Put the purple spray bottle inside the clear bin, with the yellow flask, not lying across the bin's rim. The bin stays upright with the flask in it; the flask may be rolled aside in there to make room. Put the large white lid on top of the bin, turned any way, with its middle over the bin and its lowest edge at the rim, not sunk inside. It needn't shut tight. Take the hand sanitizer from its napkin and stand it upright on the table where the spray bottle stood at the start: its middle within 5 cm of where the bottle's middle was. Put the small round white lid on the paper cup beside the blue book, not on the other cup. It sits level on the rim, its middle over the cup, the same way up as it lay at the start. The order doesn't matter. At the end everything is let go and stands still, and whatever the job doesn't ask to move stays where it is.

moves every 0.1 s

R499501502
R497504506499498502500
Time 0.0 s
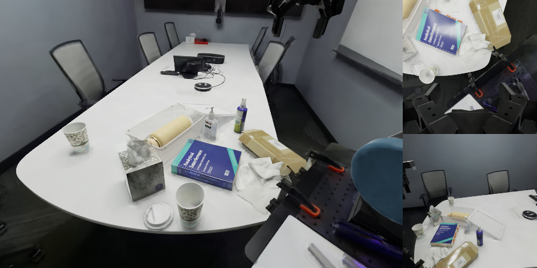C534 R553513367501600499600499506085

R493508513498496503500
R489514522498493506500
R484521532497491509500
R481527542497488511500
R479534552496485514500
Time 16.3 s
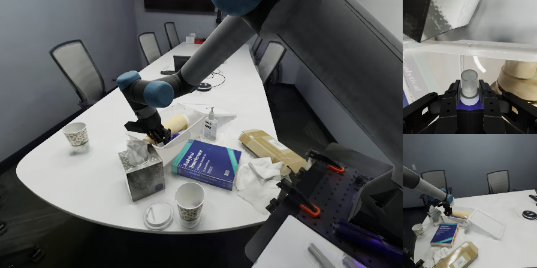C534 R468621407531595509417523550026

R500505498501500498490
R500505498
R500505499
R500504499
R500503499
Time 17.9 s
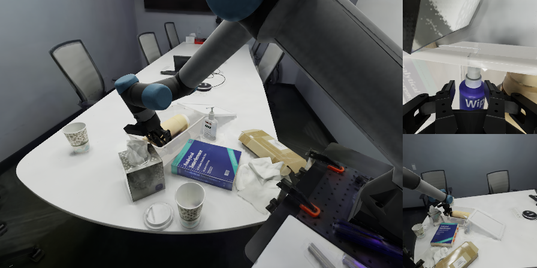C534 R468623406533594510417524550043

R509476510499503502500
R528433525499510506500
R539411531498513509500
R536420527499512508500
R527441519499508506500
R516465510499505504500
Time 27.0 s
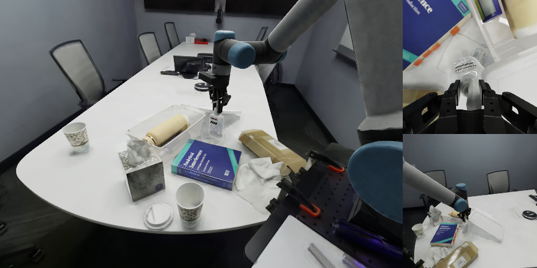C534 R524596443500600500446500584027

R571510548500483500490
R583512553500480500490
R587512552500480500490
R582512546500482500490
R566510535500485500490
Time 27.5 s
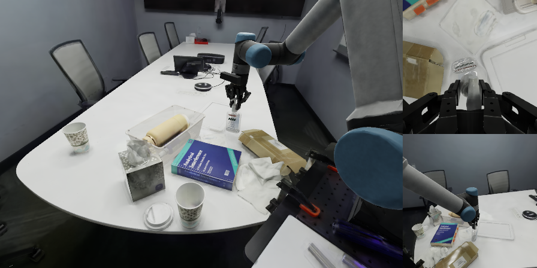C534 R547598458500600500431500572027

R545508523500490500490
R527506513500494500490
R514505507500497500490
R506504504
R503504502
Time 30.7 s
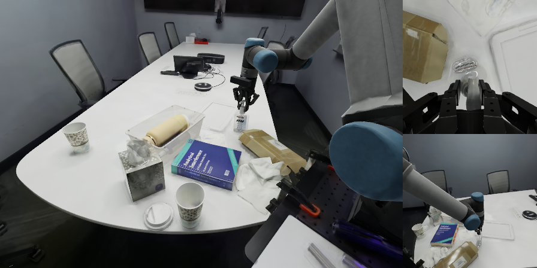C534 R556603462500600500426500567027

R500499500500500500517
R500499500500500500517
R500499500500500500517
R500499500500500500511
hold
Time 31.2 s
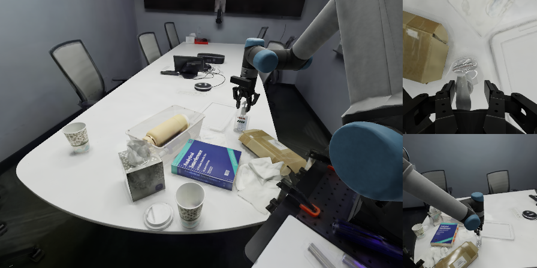C534 R556603462500600500426500567043

hold
R500476502
R501433502
R501411501
R501420502
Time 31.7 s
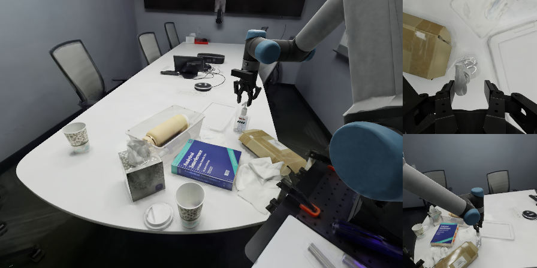C534 R556593462500600499426501567043

R501441501
R501464502
R501480502
R501488503
R501492503
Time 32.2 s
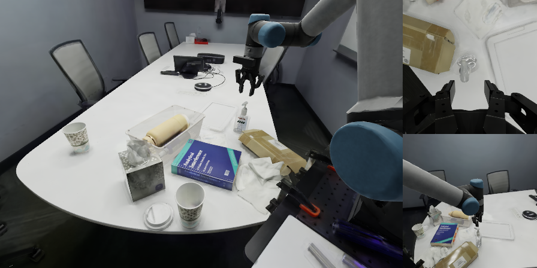C534 R556582462500600499426501567043

R500495503
R500497502
hold
hold
hold
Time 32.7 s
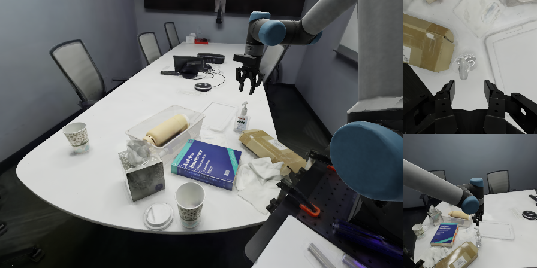C534 R557581462500600500426500567043

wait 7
R497504502498500501500
R490509511496500503500
R479516523491499506500
R467524534487499510500
R457531542483499513500
R451535545481499515500
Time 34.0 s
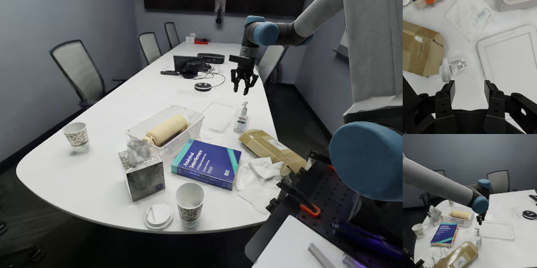C534 R550586470493599491426501567043

R450536543481500516500
R454534536483500514500
R463527527486501511500
R475519517491500508500
R484512509494500505500
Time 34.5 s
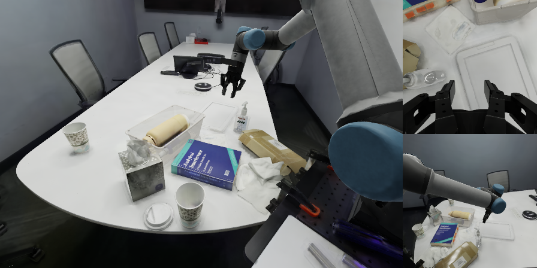C534 R538594480480595476426501567043

R491507504497500503500
R495504502
R497503500
R498502500
R499502500
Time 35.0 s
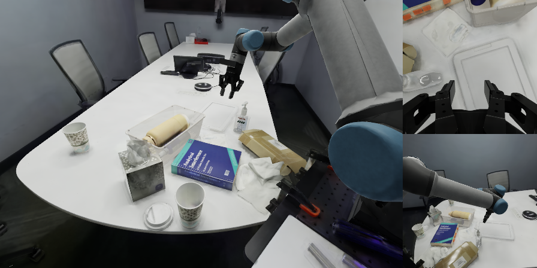C534 R537595481478594474426501567043

R499501500
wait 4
R503503502502498498500
R510513508507493496500
R519525516514487492500
R528536524520481489500
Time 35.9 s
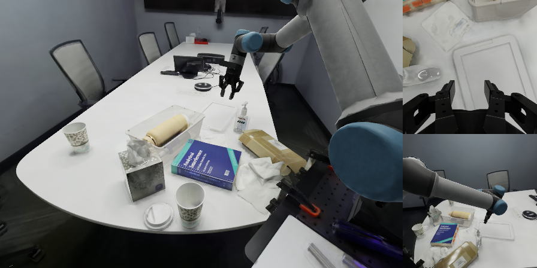C534 R538598483482596478423500563043

R534540528524477486500
R534538528524477485500
R529530523520481486500
R521520515514487490500
R513512509508492494500
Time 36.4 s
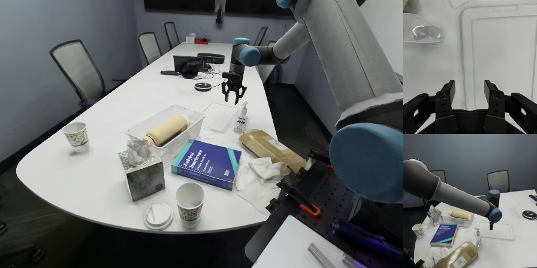C534 R547608490498600497411499546043

R508507504504496497500
R504505501502498498500
R502503499
R502503499
R501502499
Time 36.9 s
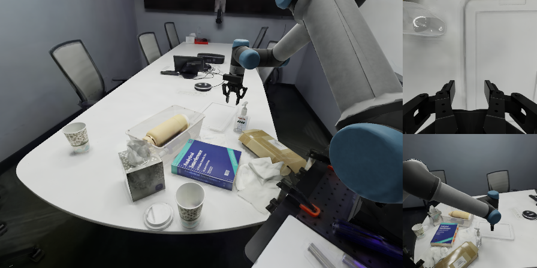C534 R548609491500600500410500543043

hold
hold
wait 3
R499523501
R498568502
R497591501
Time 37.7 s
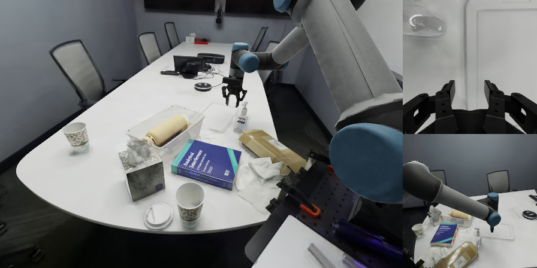C534 R548615491500600500410501543043

R497580502
R498557501
R498532501
R499515502
R499506502
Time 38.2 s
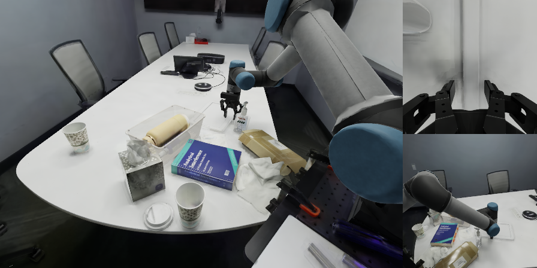C534 R548632491500600499410501543043

R499502503
R499500502
R499499502
R500498501
hold
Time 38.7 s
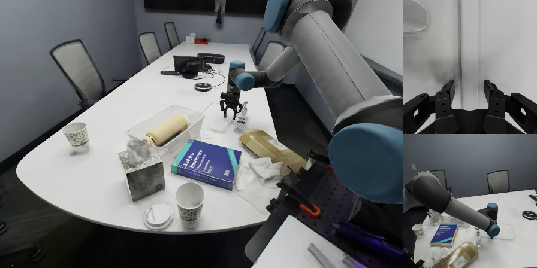C534 R548633491500600500410500543043

R500498500500499500460
R500498500500499500460
R500498500500499500460
hold
R501499499500500500471
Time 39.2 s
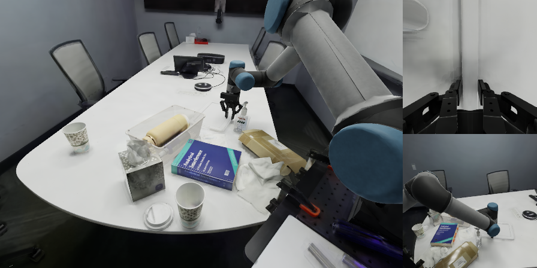C534 R547632492500600500410500543024

R501497499500500500475
R501497499500500500476
R501497499500500500476
R501497499
R501497499
R501497500
R501498500
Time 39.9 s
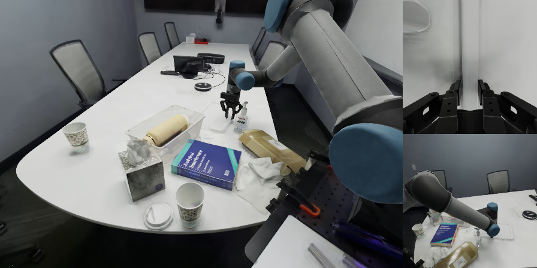C534 R548632491500600500410500543024

R501498501
hold
R498475501
R494422499500503500490
R491370492500504500490
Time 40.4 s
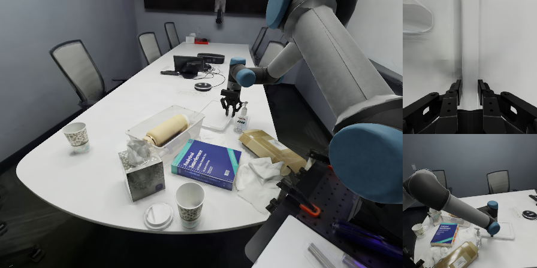C534 R547625491500600500410500543024

R492381491500504500490
R492384487500504500490
R495421488
R496451491
R497474494
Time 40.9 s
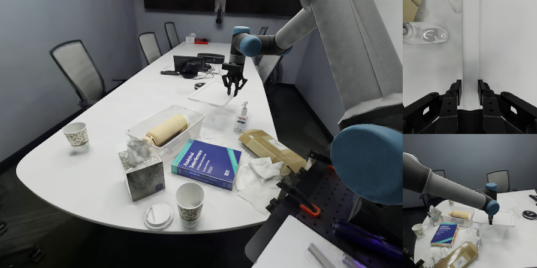C534 R546595489500600500412500547024

R498488497
R498495498
R498499499
R498500499
R498501499
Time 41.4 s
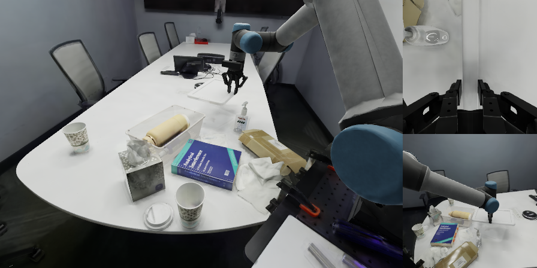C534 R546592488500600500412500547024

hold
hold
R483502488
R442505454
R392509404
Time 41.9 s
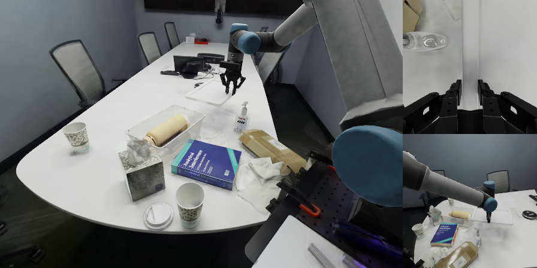C534 R540593484500600500412500547024

R400508410
R422506427
R405508394500501500490
R429506416
R410509375
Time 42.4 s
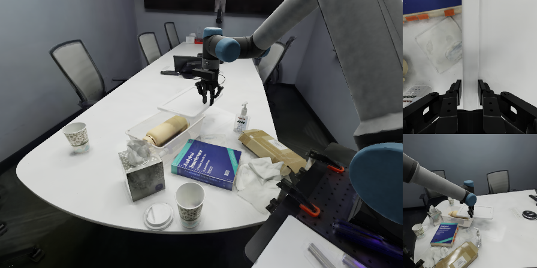C534 R510596455500600500412500547024

R435506403
R434507385500501500490
R448506399
R465504426
R480503455
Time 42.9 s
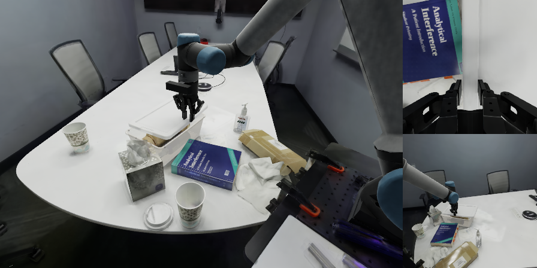C534 R490598422500600500412500548024

R492501480
R499500496
R502500505
R503499509
R504499510
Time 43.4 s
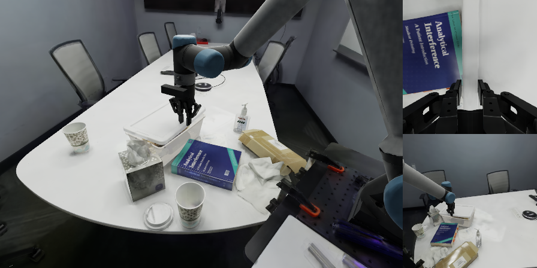C534 R488598416500600500412500548024

R503499510
R503500507
R502501505
R501502501
R500503499
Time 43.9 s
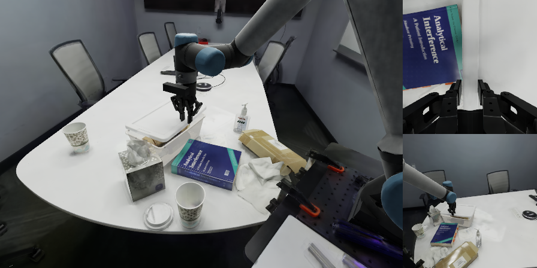C534 R489597419500600500412500548024

R499502498
R499502497
R499501497
R499501498
R499500498
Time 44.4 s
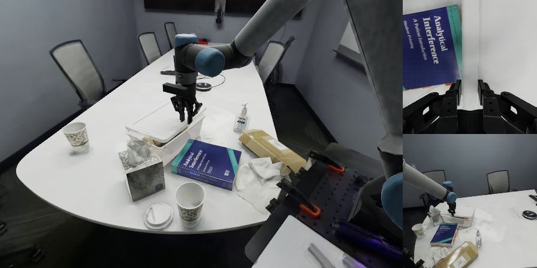C534 R489598419500600500412500548024

hold
R500502499
R500503500
R501504500
R501505500
R501505500
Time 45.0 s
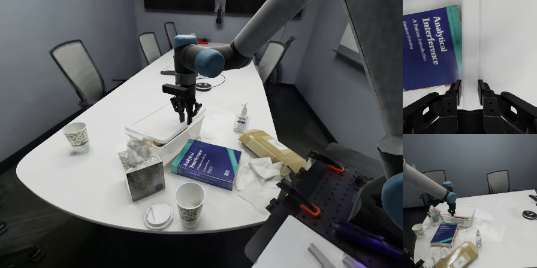C534 R489599419500600500412500548024

R501505500
R501505500
R501505500
R501505500
R501505500
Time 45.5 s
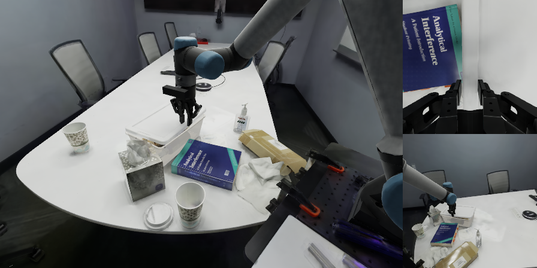C534 R489600419500600500412500548024

R501505500
R501505500
R500505500
R500504500
R500503500
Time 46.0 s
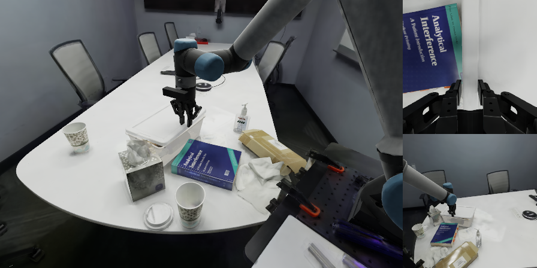C534 R489601418500600500412500548024

R501502501
hold
hold
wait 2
R501500500500501500540
R500500500500501500540
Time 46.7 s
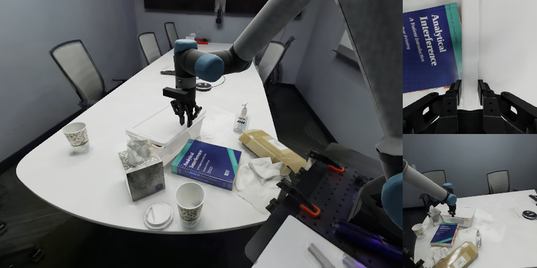C534 R489602419500600500412500548024

R500500500500501500540
R500500500500500500540
R500500500500500500540
R500500500500500500535
R500500500500500500521
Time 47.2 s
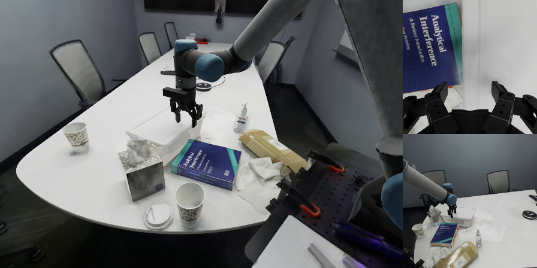C534 R489602419500600500413500549069

R500500500500500500521
R496492491500495500511
R488473469500484500500
R479448438500469500500
R474423407500454500500
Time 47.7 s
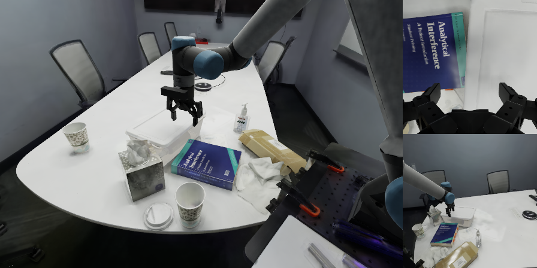C534 R487597412500600500408500539084

R478432418500460500500
R481425404500454500500
R487429404500455500500
R492439415500461500500
R496455437500471501500
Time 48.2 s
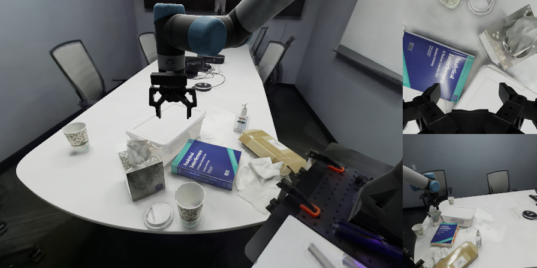C534 R481576385501600499400501494084

R499471460500482501500
R500483478500490501500
R500490489501495500500
R500494494
R499495497
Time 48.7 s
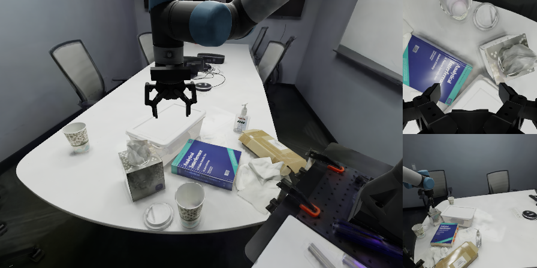C534 R481571378500600500402500482084

R499496498
R500497499
hold
hold
hold
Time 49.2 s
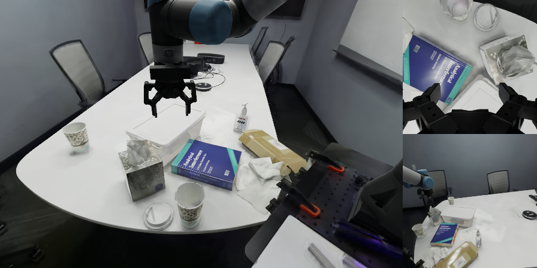C534 R481570377500600500402501482084

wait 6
R496509492499496500500
R487530470499485500500
R477557439499469500500
R472583407500454500500
R477572417500460500500
R482580403500455500500
